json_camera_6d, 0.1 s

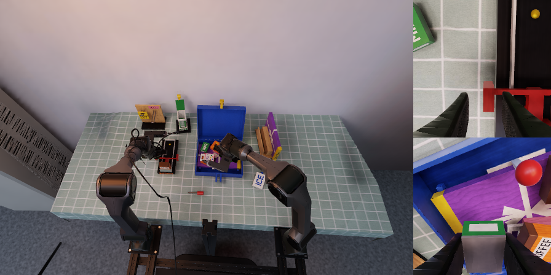R 107 88 1064, 12 28 95, -92 -34 21, 32. L -246 82 1095, 2 27 96, 100 1 -2, 27. Camera 1053, -2 -50 -86
{"right": {"position": [0.107, 0.088, 1.064], "rotation": [-0.379, 0.900, -0.214, -0.917, -0.336, 0.214], "gripper": 0.032}, "left": {"position": [-0.246, 0.082, 1.095], "rotation": [0.020, -0.963, 0.270, 1.000, 0.014, -0.025], "gripper": 0.027}}

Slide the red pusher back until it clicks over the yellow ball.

{"right": {"position": [0.107, 0.088, 1.064], "rotation": [-0.379, 0.900, -0.214, -0.917, -0.335, 0.214], "gripper": 0.026}, "left": {"position": [-0.244, 0.088, 1.111], "rotation": [0.007, -0.966, 0.259, 1.000, -0.001, -0.031], "gripper": 0.026}}
